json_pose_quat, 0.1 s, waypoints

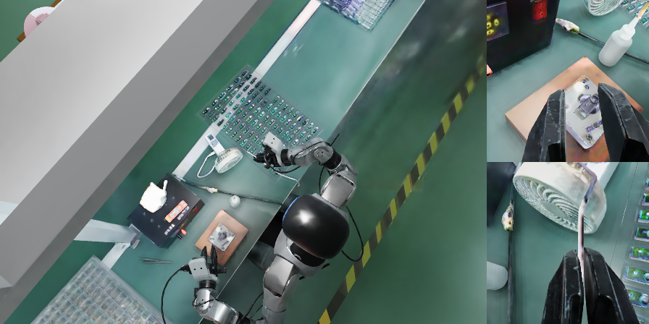R 261 -134 96, 73 40 -56, 20 -90 -39, 2. L 207 198 123, 54 -71 -44, -69 -68 26, 19. Camera 115 142 1213, 15 -21 -97, -81 -59 0
{"right": {"position": [0.261, -0.134, 0.096], "rotation": [0.223, -0.882, -0.009, -0.414], "gripper": 0.002}, "left": {"position": [0.207, 0.198, 0.123], "rotation": [0.302, 0.808, -0.262, 0.433], "gripper": 0.019}}

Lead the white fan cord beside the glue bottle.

{"right": {"position": [0.250, -0.114, 0.117], "rotation": [0.225, -0.884, -0.006, -0.409], "gripper": 0.000}, "left": {"position": [0.207, 0.198, 0.124], "rotation": [0.297, 0.808, -0.265, 0.435], "gripper": 0.020}}
